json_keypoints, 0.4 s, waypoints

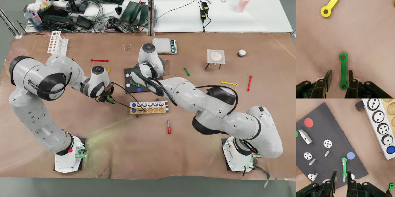R 435 80 145, 11 14 -98, -91 41 -4, 23. L 341 314 24, 1 0 -100, 83 -56 1, 35. Camera -300 28 1286, 45 0 -89, 0 -100 0
{"right": {"points": [422.5, 64.0, 262.8, 454.7, 71.7, 145.5, 415.7, 89.3, 143.7]}, "left": {"points": [339.7, 313.7, 143.5, 363.4, 298.2, 23.7, 318.2, 329.2, 23.3]}}

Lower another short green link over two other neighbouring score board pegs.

{"right": {"points": [419.0, 55.7, 266.8, 451.5, 63.0, 149.6, 413.0, 80.8, 147.7]}, "left": {"points": [344.4, 312.8, 136.6, 368.2, 297.2, 16.8, 322.5, 328.5, 16.5]}}
